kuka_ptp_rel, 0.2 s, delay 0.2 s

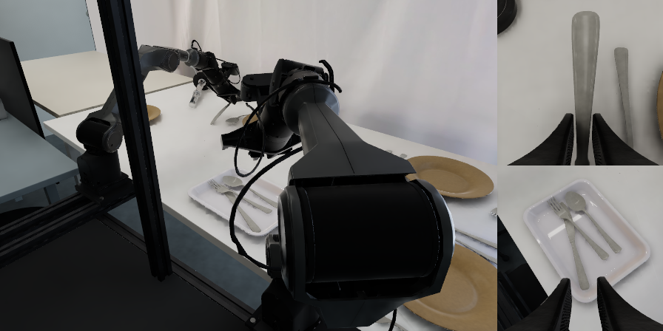R joints 44 40 -34 15 51 -16, 113 -129 222, 38 55 -75, 82 -57 1, 20. L joints 11 143 -121 -20 36 22, 610 443 68, 63 0 -78, 1 -100 1, 15. Camera -320 -487 510, 65 58 -49, 67 -74 0

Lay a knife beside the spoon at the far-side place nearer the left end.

R: GRIP(20.4)
L: PTP_REL {A1 -0.25, A2 3.18, A3 -2.87, A4 0.09, A5 -0.41, A6 -0.20}
L: GRIP(8.6)
